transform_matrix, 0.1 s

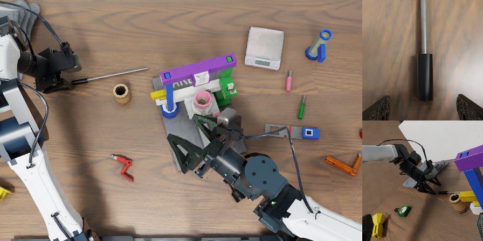R 241 28 236, 65 76 -2, 64 -57 -53, 91. L 454 349 35, 12 -47 -88, -98 -22 -1, 56. Camera 22 38 925, 33 0 -95, 0 -100 0
right matrix: 0.409 0.635 0.655 0.241 -0.330 -0.566 0.755 0.028 0.851 -0.525 -0.022 0.236; gripper: 0.091
left matrix: 0.188 -0.975 0.117 0.454 -0.857 -0.222 -0.465 0.349 0.480 -0.013 -0.877 0.035; gripper: 0.056

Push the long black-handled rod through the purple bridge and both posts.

right matrix: 0.407 0.635 0.656 0.241 -0.331 -0.567 0.755 0.028 0.851 -0.524 -0.021 0.236
left matrix: 0.195 -0.975 0.106 0.456 -0.855 -0.222 -0.469 0.339 0.481 0.001 -0.877 0.027; gripper: 0.057
